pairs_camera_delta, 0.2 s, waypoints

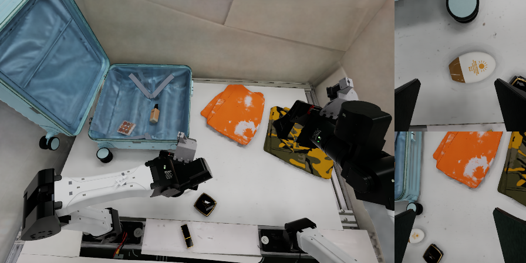R 260 -16 584, -15 -51 85, 94 18 27, 95. L -66 145 741, 1 -16 99, 97 24 3, 90. Camera 840, 2 -54 -84

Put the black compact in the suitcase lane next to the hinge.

R: rotation rx=+0.1 ry=+0.0 rz=+0.0 | L: position x=+77 y=+39 z=-30 rotation rx=+2.8 ry=+18.3 rz=+12.4 grip=+3
